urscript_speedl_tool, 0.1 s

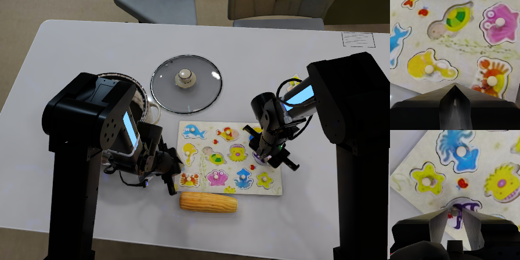R 153 829 329, 2 100 -2, -68 2 74, 22. L -85 830 315, 46 86 22, 25 11 -96, 0. Camera 850, -5 89 46, 100 6 0

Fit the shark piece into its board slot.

speedl(in_tool([0.001, 0.002, -0.062, -0.05, 0.01, 0.02]), a=5) # right
rq_move(174) # right
speedl(in_tool([0.000, 0.000, 0.000, 0.00, 0.00, 0.00]), a=5) # left
rq_move(255) # left
